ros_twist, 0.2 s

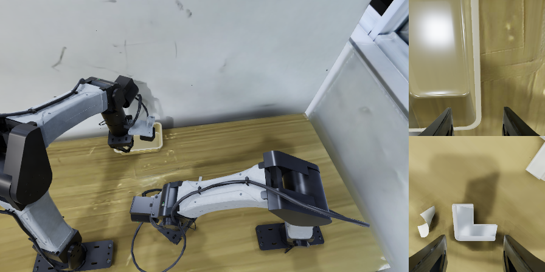R 53 20 22, -1 -2 -100, 73 -68 1, 48. L 313 181 90, -1 0 -100, -100 -4 1, 41. Camera -79 3 729, 54 -11 -84, -10 -99 6

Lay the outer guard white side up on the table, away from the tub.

right_twist: {linear: {x: -0.001, y: 0.009, z: -0.024}, angular: {x: 0.00, y: 0.00, z: 0.00}}
right_gripper: {position: 0.047}
left_twist: {linear: {x: 0.014, y: -0.020, z: -0.063}, angular: {x: 0.02, y: 0.02, z: 0.08}}
left_gripper: {position: 0.040}
